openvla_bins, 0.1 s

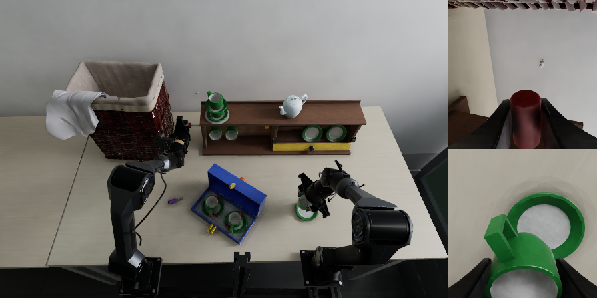R 298 192 978, -13 51 85, 40 81 -42, 51. L -157 -94 1085, 6 -62 78, -2 -78 -62, 23. Camera 998, -3 -55 -83

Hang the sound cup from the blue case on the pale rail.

118 115 134 147 122 116 105 128 128 128 128 128 128 31
